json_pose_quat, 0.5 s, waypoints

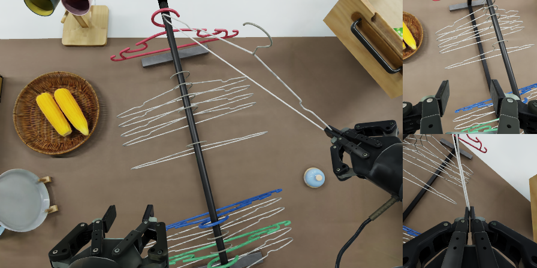R 544 -246 392, 55 30 -78, 64 -75 16, 4. L 413 110 474, 49 -4 -87, -2 -100 3, 54. Camera 467 2 874, 16 0 -99, -2 -100 0
{"right": {"position": [0.544, -0.246, 0.392], "rotation": [0.041, -0.874, -0.352, -0.331], "gripper": 0.004}, "left": {"position": [0.413, 0.110, 0.474], "rotation": [0.019, 0.967, -0.003, 0.255], "gripper": 0.054}}

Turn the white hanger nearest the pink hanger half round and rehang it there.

{"right": {"position": [0.397, -0.113, 0.379], "rotation": [-0.073, -0.898, -0.193, -0.390], "gripper": 0.000}, "left": {"position": [0.423, 0.007, 0.513], "rotation": [-0.037, 0.927, 0.259, 0.268]}}
